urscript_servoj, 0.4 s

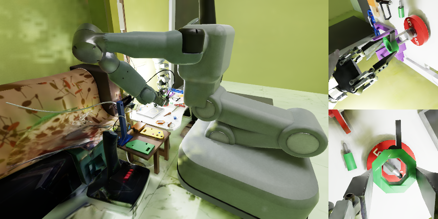R joints -139 -38 80 103 9 19 -62, 349 -219 90, -23 13 -97, 49 87 0, 42. L joints 149 49 -61 -123 46 19 -17, 272 -74 135, 14 -90 -42, 30 44 -85, 101. Camera -223 800 567, 44 -77 -46, -87 -49 -1
servoj([-2.4210, -0.6702, 1.3911, 1.8015, 0.1537, 0.3289, -1.0834]) # right
rq_move(150) # right
servoj([2.6023, 0.8582, -1.0695, -2.1411, 0.8104, 0.3300, -0.2893]) # left
rq_move(0) # left

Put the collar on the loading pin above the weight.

servoj([-2.4822, -0.6966, 1.3791, 1.7667, 0.1100, 0.3248, -1.0262]) # right
rq_move(255) # right
